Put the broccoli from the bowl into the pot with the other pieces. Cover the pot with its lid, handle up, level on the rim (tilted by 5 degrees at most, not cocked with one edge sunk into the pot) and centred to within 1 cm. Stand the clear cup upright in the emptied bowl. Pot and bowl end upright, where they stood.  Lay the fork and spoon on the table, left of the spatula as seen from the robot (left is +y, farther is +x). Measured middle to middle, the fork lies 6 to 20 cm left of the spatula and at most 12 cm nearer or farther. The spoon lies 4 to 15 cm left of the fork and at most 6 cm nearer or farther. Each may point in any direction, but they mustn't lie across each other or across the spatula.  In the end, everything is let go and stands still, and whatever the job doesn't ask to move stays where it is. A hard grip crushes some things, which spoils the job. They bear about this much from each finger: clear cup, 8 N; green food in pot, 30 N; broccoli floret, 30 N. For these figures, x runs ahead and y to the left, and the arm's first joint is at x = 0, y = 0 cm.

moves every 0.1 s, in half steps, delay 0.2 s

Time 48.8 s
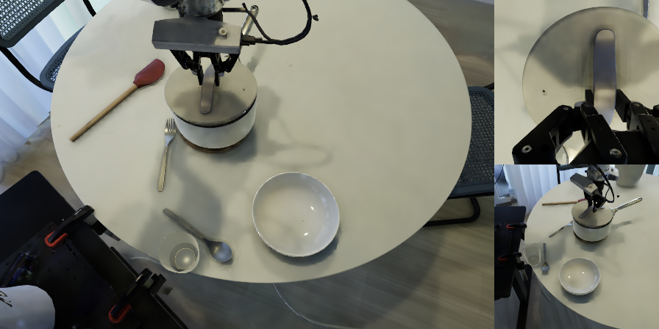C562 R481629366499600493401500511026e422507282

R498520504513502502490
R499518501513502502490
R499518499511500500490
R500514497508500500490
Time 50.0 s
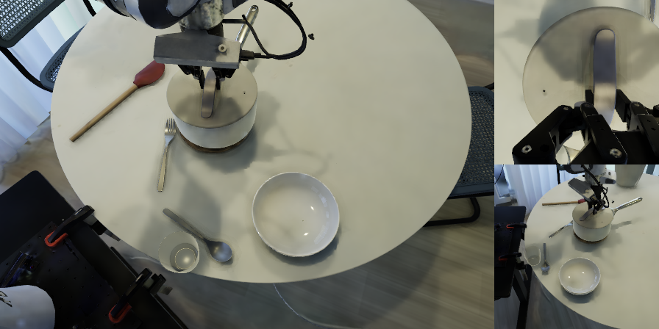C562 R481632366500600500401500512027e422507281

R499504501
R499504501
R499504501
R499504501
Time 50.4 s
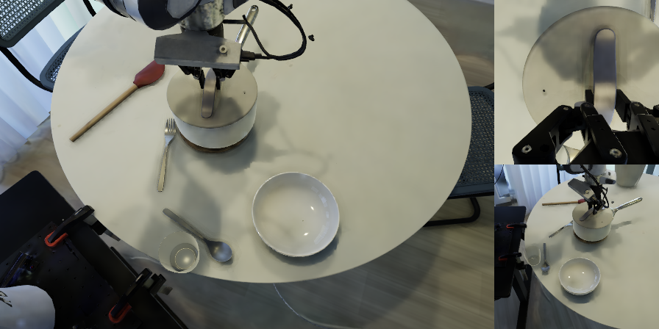C562 R481632366500600501401500512027e422507281

R499504501
R499504501
R499504501
R499504501
R499504501
R499504501
R499504501
R499504501
R500504500499500501520
R500504500499500501520
R499504501499500501520
R501502499499500499513
R506496500
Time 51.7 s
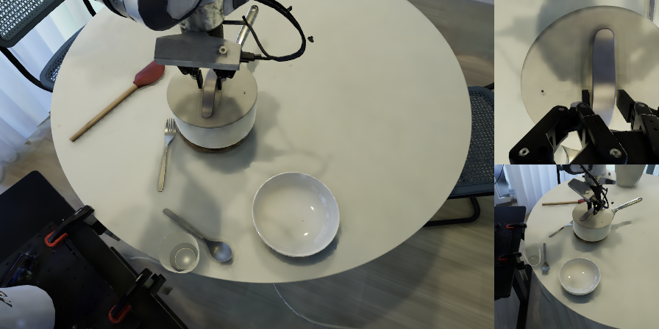C562 R481633366499600501401499512038e422507281

R506492500
R506492500
R506492500
R504494499
R504496499
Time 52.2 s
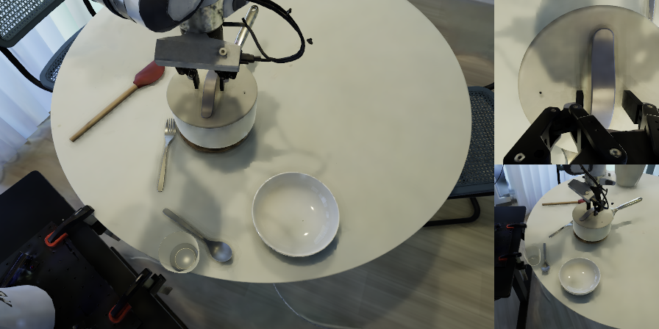C562 R481633366499600501401499512047e423507282

R503496497
R500496497
R500482497
R499468496
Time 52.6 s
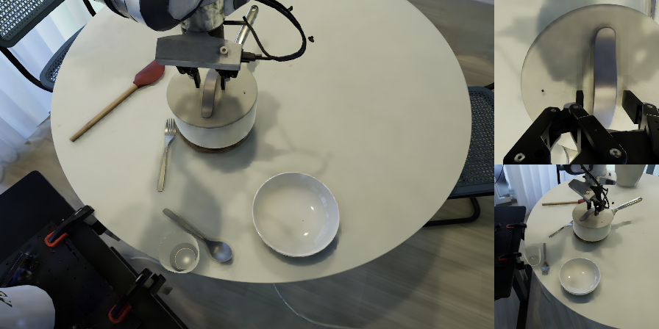C562 R481633367499600501401499511047e423507281

R492446474499504499500
R486432453497506500500
R475442424496516498500
R467458402494526497500
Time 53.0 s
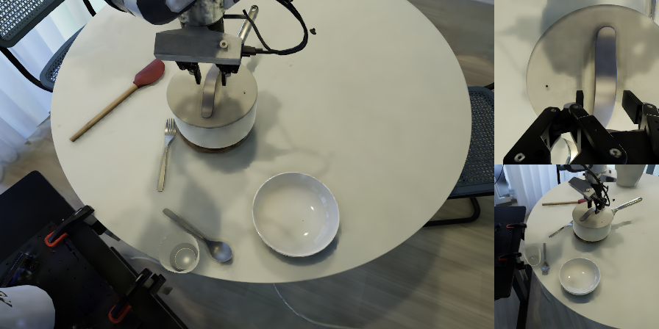C562 R482629366501600501401501511047e421506280

R464480410496526498500
R461496404494534497500
R461508401493540496500
R470510416494536494500
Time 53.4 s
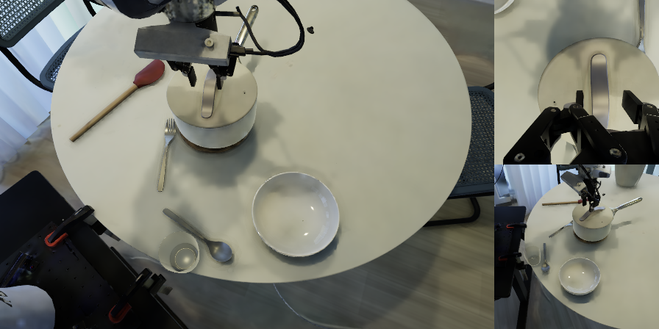C562 R480622357504600499402504520047e414501273

R472516413495538491500
R474518409493540490500
R479516420496534490500
R478520416496536490500
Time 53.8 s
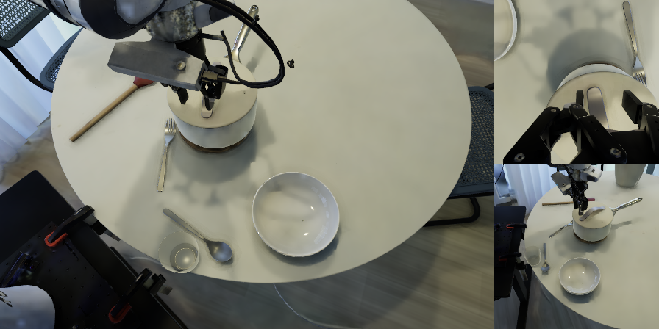C562 R476623345505600494408507537047e408499268

R478522410495540489500
R481518422496536490500
R479520417495538489500
R478522413495540489500
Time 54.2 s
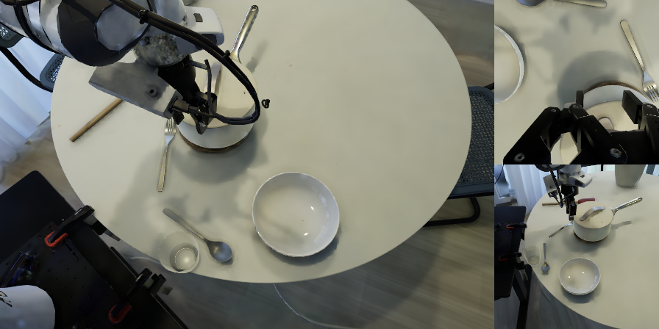C562 R473626334508599489416512553047e404497264

R481520425496534490500
R479522417496536490500
R480524412496540487500
R482520423496534487500
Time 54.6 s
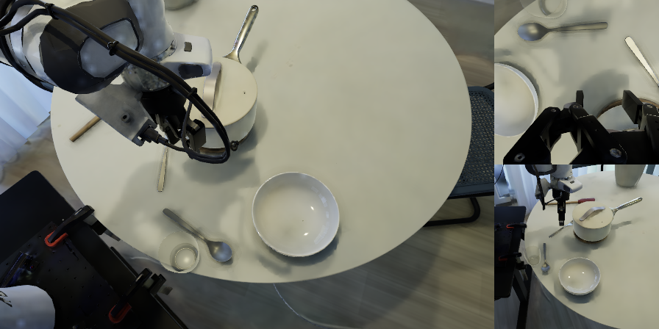C562 R470630324509598484427518566047e400496261

R481522419496538487500
R477524415495540489500
R481520427496534490500
R482522426496530490500
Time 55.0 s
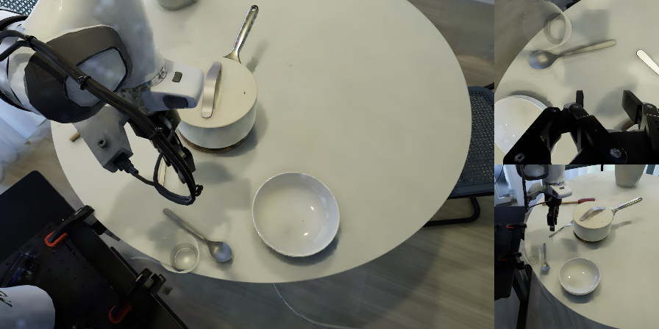C562 R468633313511597479441523578047e397496259

R483522430496528490500
R483522433497524491500
R487516449499518493500
R488514456499512493500
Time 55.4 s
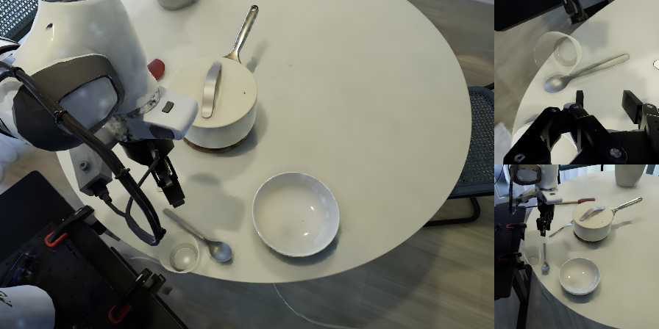C562 R465636303510596475454527585047e395496257

R491514462500508494500
R491514464499506496500
R494514467500506497500
R494512470500504497500
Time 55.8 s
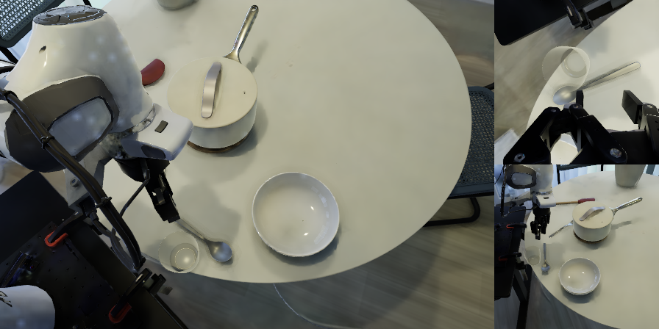C562 R464638298511596474460528587047e393496256

R496510476
R498510477
R498512477
R499514479
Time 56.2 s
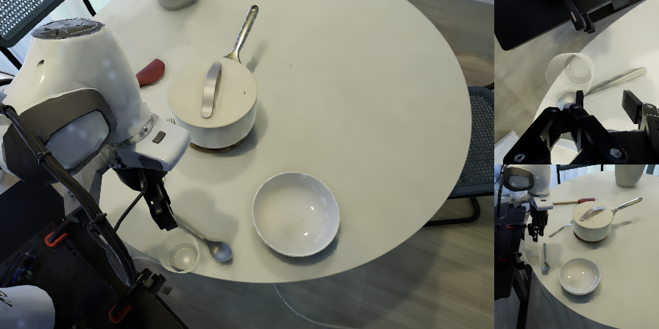C562 R463640295510596473460529587047e393496256

R499512482
R499508484
R500506489
R500506489
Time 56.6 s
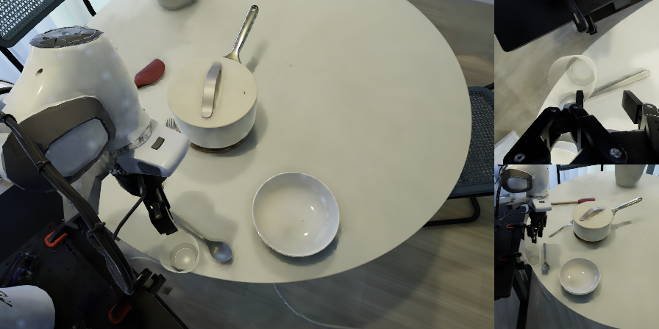C562 R463641294511596473460529587047e393496256

R500506489
R500506489
R500504492
R499502496
hold
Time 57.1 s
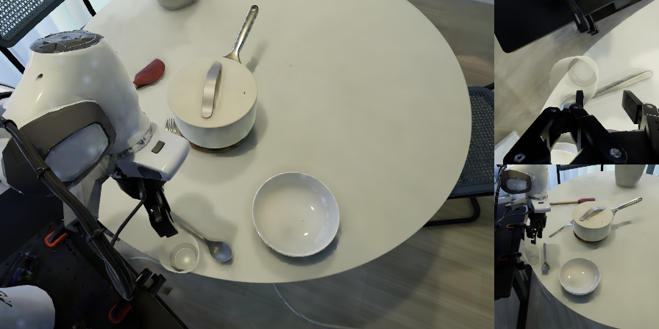C562 R463642292511596473461529588047e393496256

hold
hold
hold
hold
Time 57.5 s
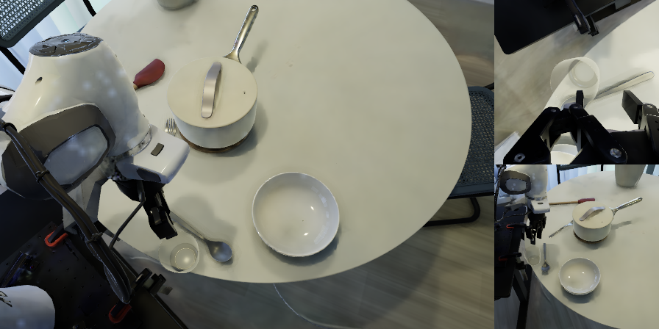C562 R463642292511596473462529588047e393496256

hold
R500512497
R500524494
R502540490
R499550490
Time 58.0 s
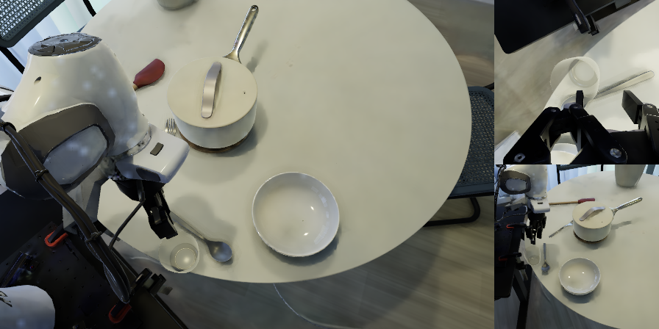C562 R463642292512596473462529588047e393496256

R499554493
R499548499
R500542500
R501536501
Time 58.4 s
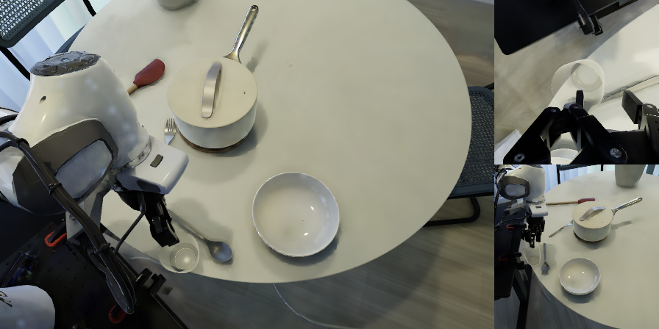C562 R463647290513595473462530587047e397496258

R504534502
R506532503
R507528504
R507528504
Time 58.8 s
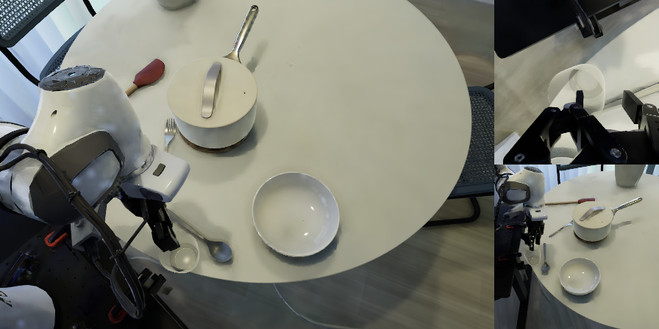C562 R463651289513596473462530588047e401496259

R510528504
R508522506
R508518506
R507514507
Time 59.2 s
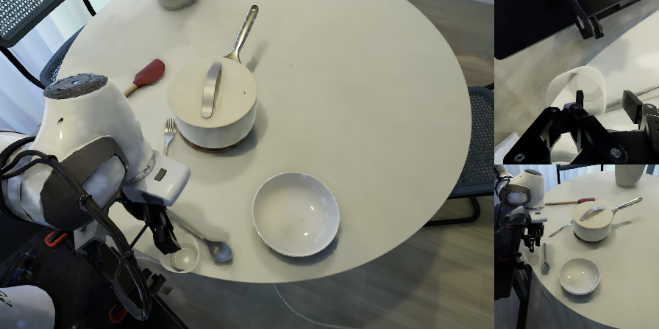C562 R463653288513596473462530587047e404497260

R508512506
R508512506
R508512506
R506510506
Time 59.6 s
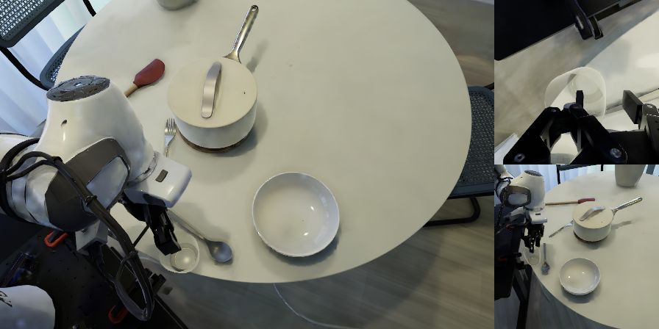C562 R463654288513596473462529588047e406497261

R504510504
R504506502
hold
hold
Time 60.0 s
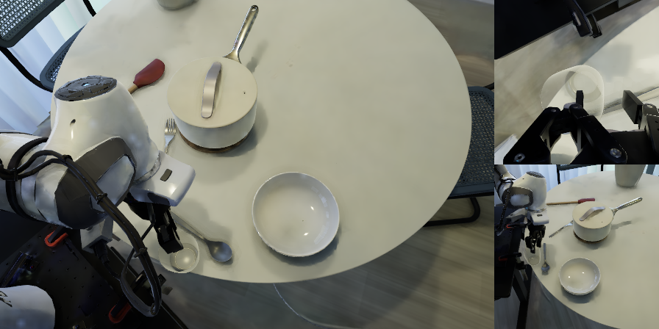C562 R464655289512596473462529588047e408497262

hold
R499496499
R497496500
R497496500
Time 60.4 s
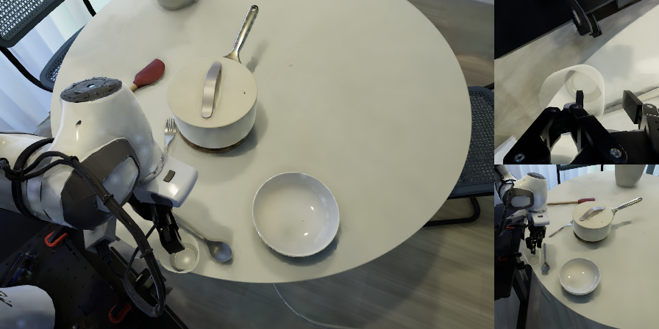C562 R464655289511596473462529588047e409498262

R499496499
R499496499
R499496499
R499496499
R499496499
R497496500
R497496500
R496498498
R496500498
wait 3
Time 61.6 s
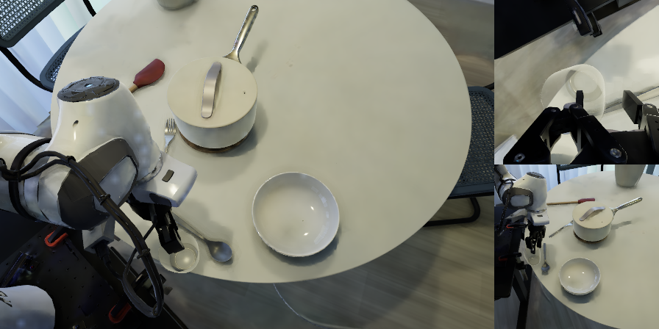C562 R464655289511596473462529588047e408498262

hold
hold
R500500500500502500461
R500500500500502500461
R500500500500502500464
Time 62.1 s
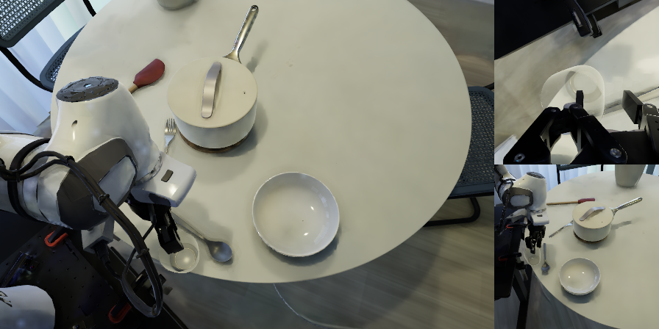C562 R464655289511596473462529588046e408497262

R500500500500502500474
R500500500500502500483
R500500500500502500492
hold
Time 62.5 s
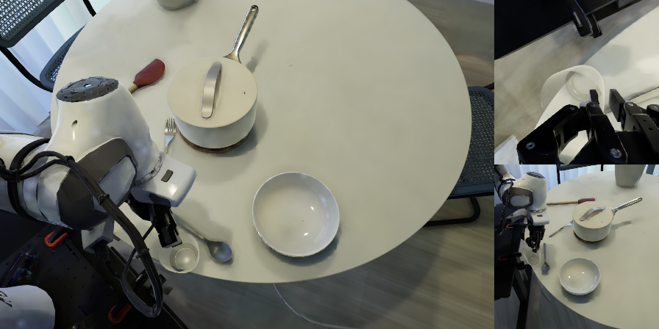C562 R464655289511596473462529588012e408497262

hold
hold
hold
hold
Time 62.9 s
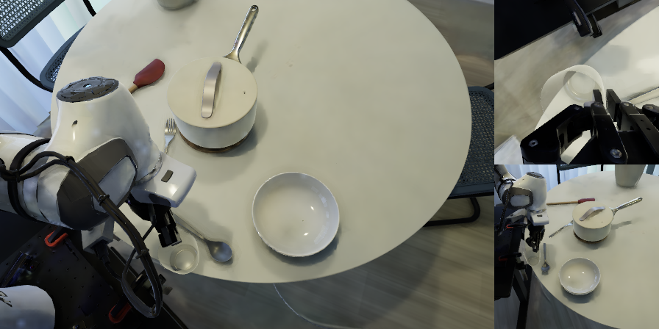C562 R464655289511596473462529588008e408497262

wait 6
R503500497496498498500
R504500493494498497500
R506496489492498497500
R509492486489498494500
R509480489490498496500
R510470493493498496500
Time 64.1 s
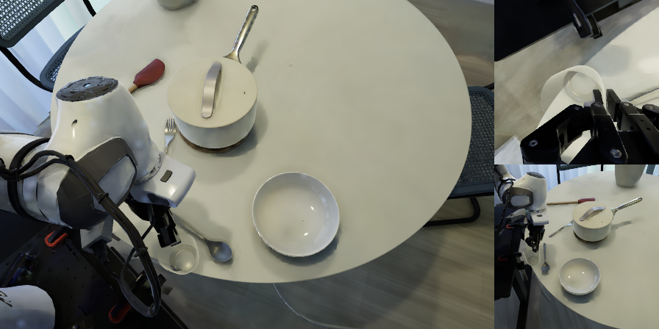C562 R464655288511595472463530588008e408497262

R523450501494498497500
R531432506
R553424515
R570424522500494500500
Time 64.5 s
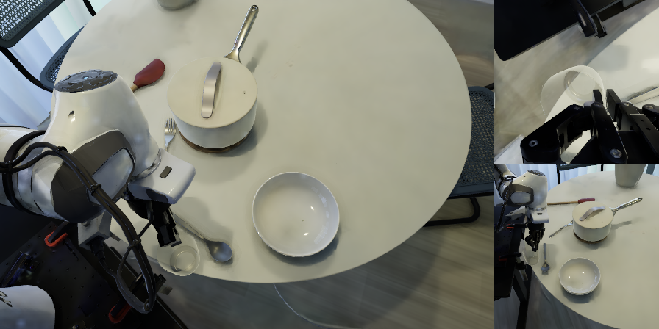C562 R465652288512595470464533588008e405497261

R562444516
R546466508
R530484502498496504500
R520492500497496506500
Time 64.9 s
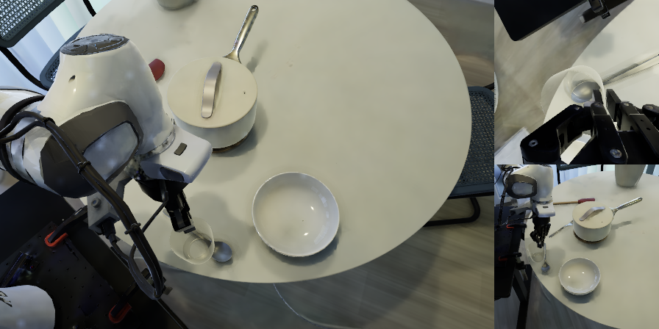C562 R473642291514595471465532588008e400496259

R514496500497496506500
R511498497497496506500
R509502497497496506500
R507504496497496506500
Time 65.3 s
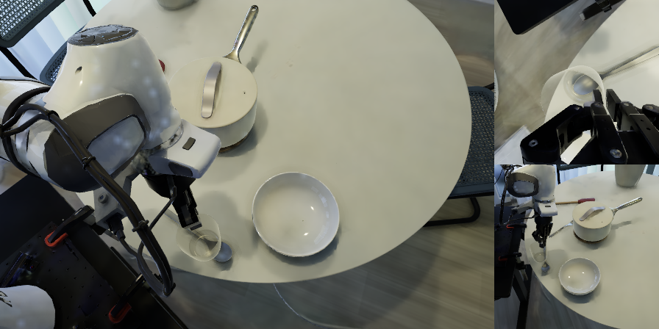C562 R476640292514595471465532588008e400496258

R506504497496496504500
R506504497496496504500
R507504499497496503500
R506504500
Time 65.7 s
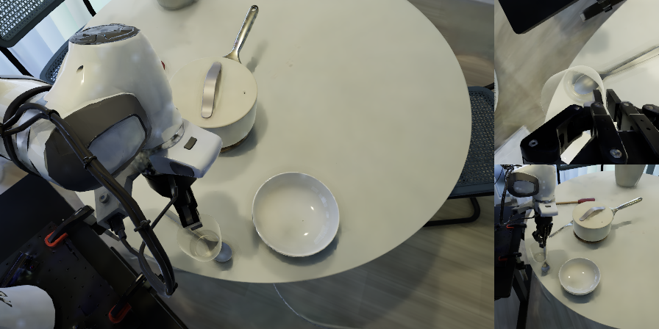C562 R476639292514595471464532588008e400496258

R503504500
hold
hold
hold
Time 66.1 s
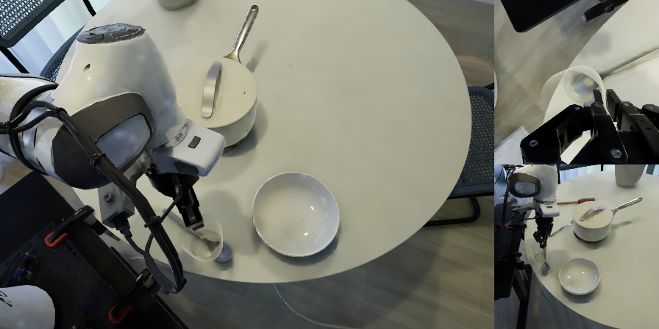C562 R476640292513595470463532587008e401496259

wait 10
R510496502
R520494506
R542488515504500502500
R560484523
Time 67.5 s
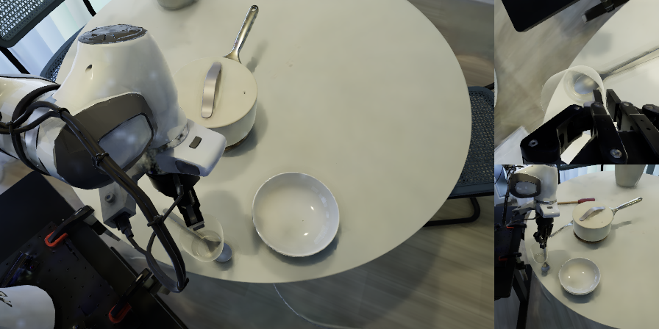C562 R477640292513595470462533587008e402496259

R578484530506500506500
R585488537505502509500
R581496539505502509500
R581500542507500510500
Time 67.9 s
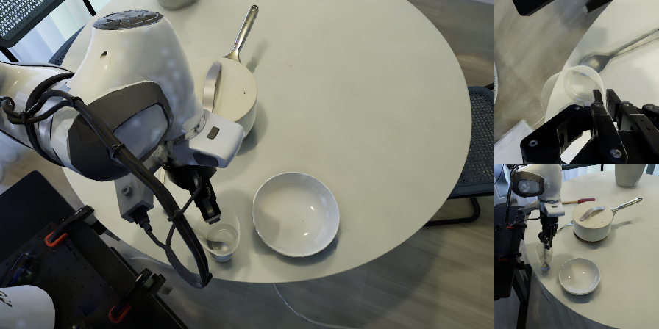C562 R486635294515595472463532587008e403497259

R582500543507500510500
R584500545507500510500
R587506547507500510500
R588512549508500512500
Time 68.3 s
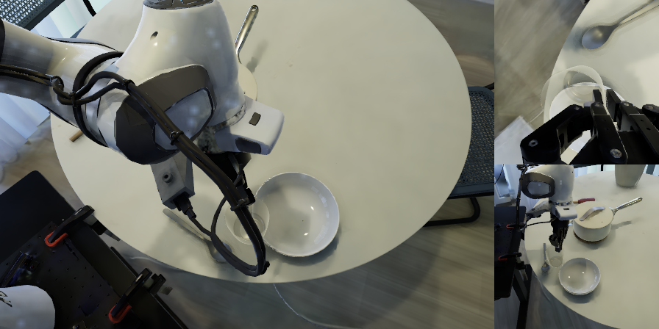C562 R498632298514596475463529588008e411498262

R577520546508500512500
R574540543507500510500
R571556543507500510500
R551554537505500509500
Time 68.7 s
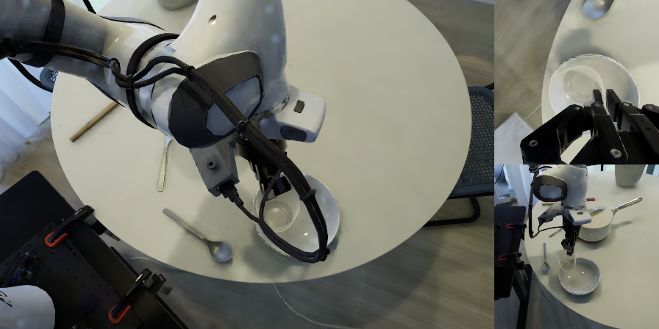C562 R511631303513597478462525589008e419501265

R540564534505500509500
R529568530507500507500
R522560529506500506500
R516560526506500503500
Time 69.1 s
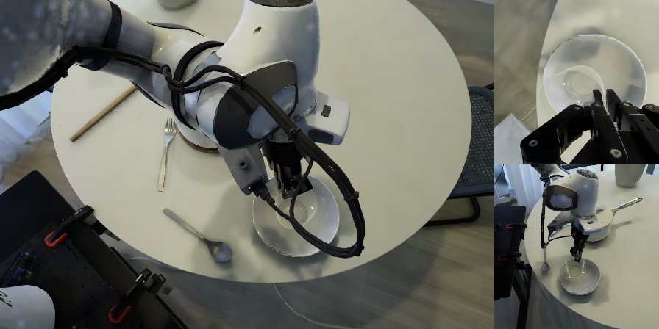C562 R518637305510597478462524589008e429505268

R514554523506500503500
R511550523
R508542520
R508536520
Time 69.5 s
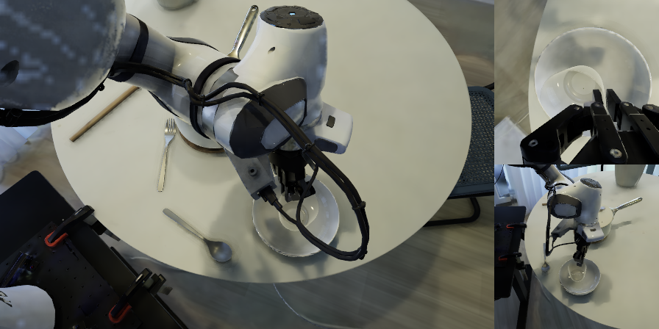C562 R520643306508597479461522590008e434508270

R507534519
R507534519
R504534518
R504534518
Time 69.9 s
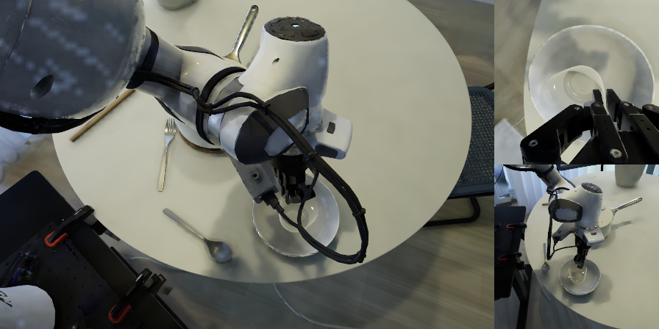C562 R520647306508598480461522590008e436510270

R504532518
R504526518
R504522518
R504518518
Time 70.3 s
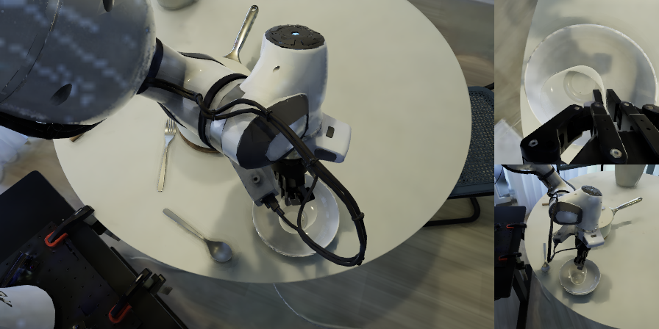C562 R520649306507598480461521590008e438511271

R504516518
R502514514
R501512510
R500506506
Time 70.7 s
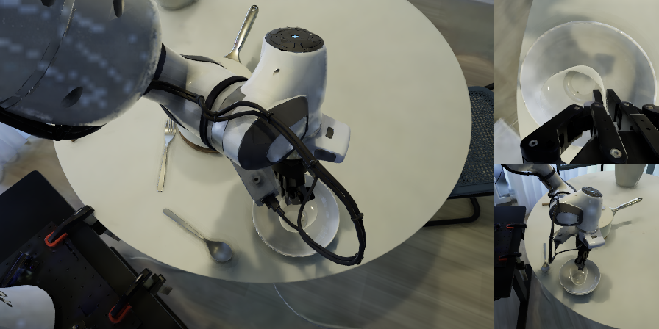C562 R521651308508598481461521590008e438512271

hold
hold
hold
hold
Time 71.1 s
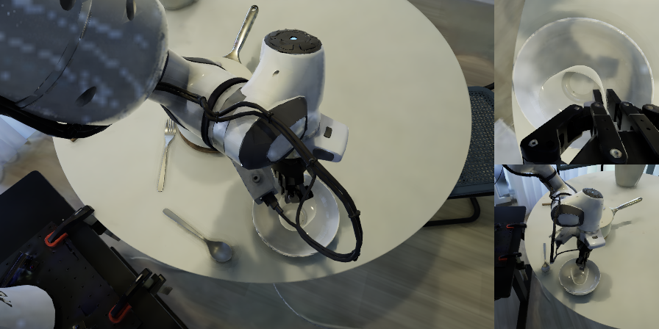C562 R521652309508598481461521590008e439513272

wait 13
R499498499500500500528
R499500499500500500528
R497500497500500500526
R497500497500500500517
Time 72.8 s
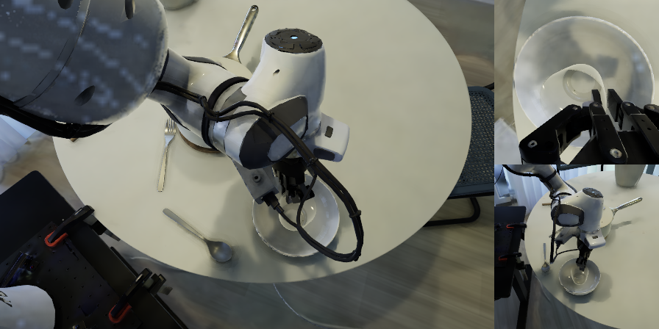C562 R521652309508598481461521590015e439513272

R499500499500500500508
hold
hold
hold
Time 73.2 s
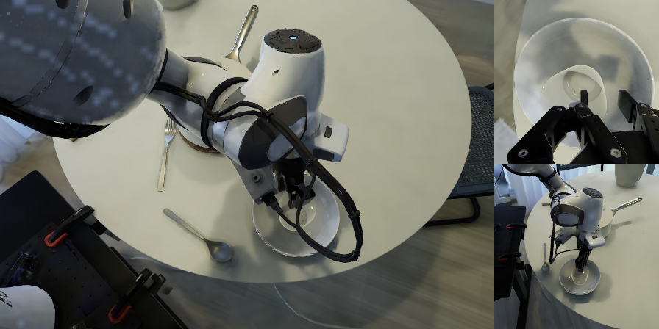C562 R521652309508598481461521590037e439512272

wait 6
R499486501
R497472503
R488442508
R477418514500496503500
R450408523500486506500
R427406534503476509500
R407426536504466510500
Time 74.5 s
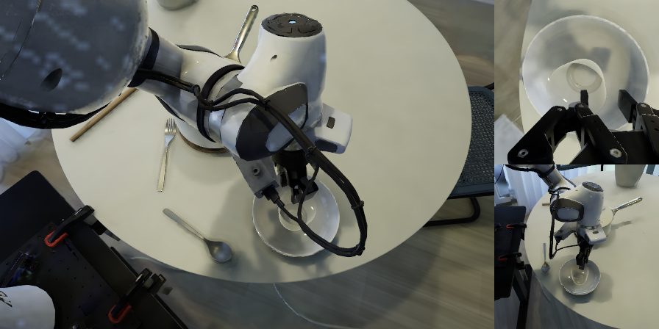C562 R521645310510598481461521590037e435510271

R397444534504458513500
R413464525503464511500
R410478525504462513500
R409484529504458513500
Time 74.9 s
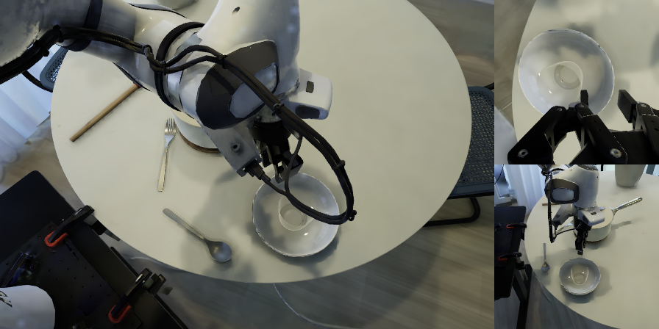C562 R511634315511598484448519583037e425504268

R422490528504464513500
R419492531504462510500
R414494535507458510500
R426496532508462509500
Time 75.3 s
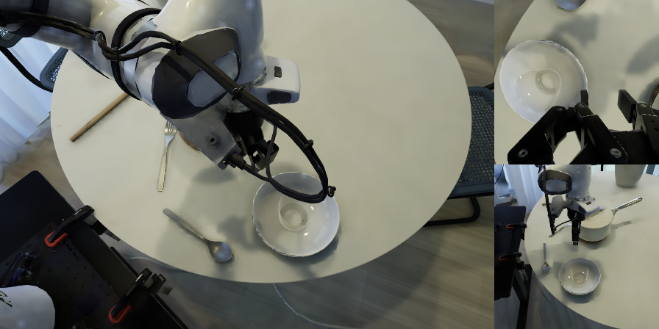C562 R500632319509599486434516573037e417500267

R421498533508460509500
R418500536508458509500
R430500534507464507500
R424502536507462507500
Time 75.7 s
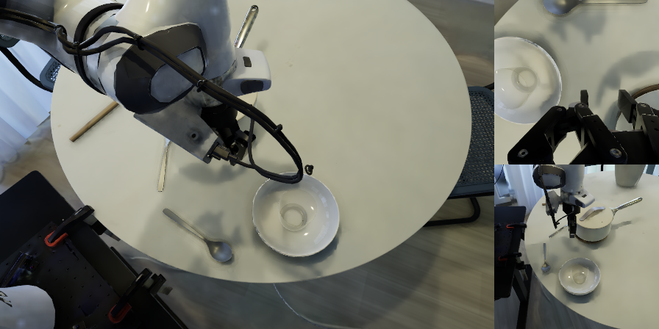C562 R489632323508599489421513560037e412499266

R420504538508458509500
R430502534508462509500
R426506535510460507500
R421508536510458507500
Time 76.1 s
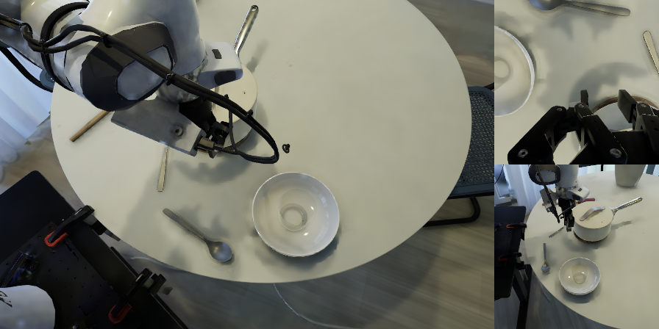C562 R478634327506600492411509545037e407498265

R433508534508464506500
R427514536507462507500
R424518539508458509500
R436518534507464507500
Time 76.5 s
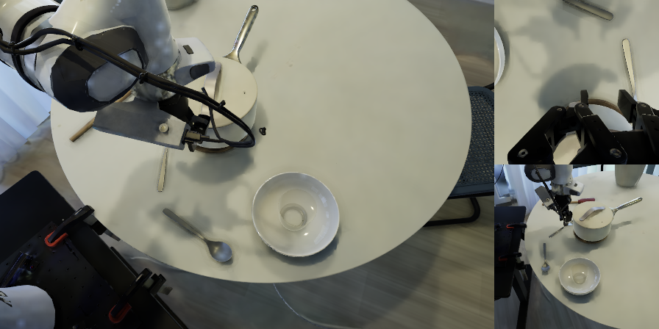C562 R467636331504600495404505529037e404497265

R440526532508470506500
R448532530507474504500
R453534529506478506500
R464530526506482506500
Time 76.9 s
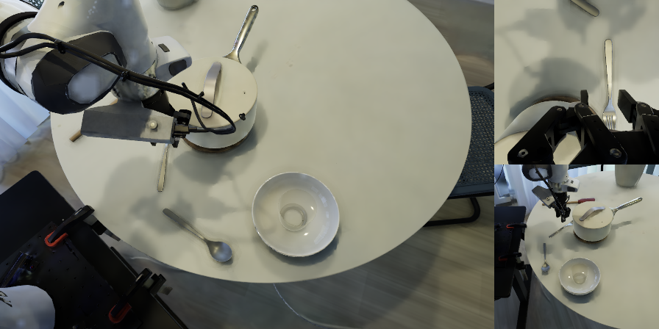C562 R458639335502600497401503513037e402497266

R475534526506488506500
R484534524506492506500
R488534522506494506500
R490532521504494504500
